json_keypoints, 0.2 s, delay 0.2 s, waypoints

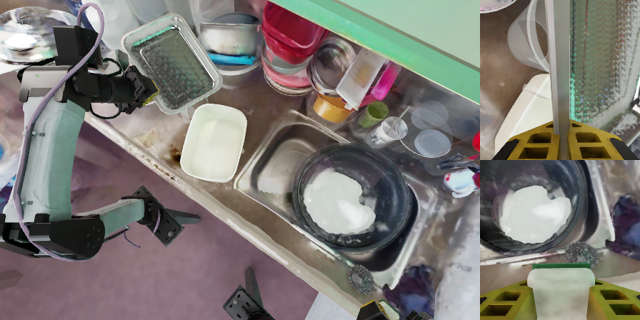R 243 -344 245, 66 0 -75, 0 -100 0, 30. L 267 385 269, 60 2 -80, 76 -31 57, 2. Camera 179 -7 776, 20 19 -96, 67 -74 -1
{"right": {"points": [163.7, -343.6, 334.6, 243.1, -318.3, 244.6, 243.1, -368.7, 244.6]}, "left": {"points": [194.5, 382.7, 364.4, 275.3, 381.8, 275.0, 258.7, 388.4, 262.6]}}

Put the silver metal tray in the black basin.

{"right": {"points": [163.9, -344.1, 334.5, 243.0, -333.9, 244.2, 242.9, -353.9, 244.2]}, "left": {"points": [216.2, 261.4, 363.8, 293.6, 267.1, 271.8, 277.7, 272.3, 260.8]}}
